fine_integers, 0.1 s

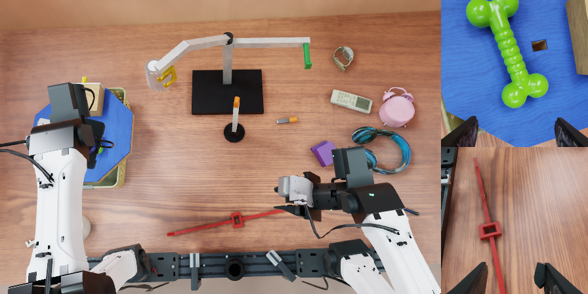R 150 -101 150, 9 78 -62, 99 -10 2, 41. L 280 350 196, 27 33 -91, 95 -23 20, 56. Camera 33 31 895, 32 0 -95, -2 -100 -1
14982,-10124,14952,-17743,-16197,-8785,4094,28013,34953,19649,-23102,-18891,-6482,5560

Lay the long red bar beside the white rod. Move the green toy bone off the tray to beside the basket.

13666,-8033,13331,-16401,-18239,-7326,4039,29508,36820,20588,-21570,-21075,-4688,5488
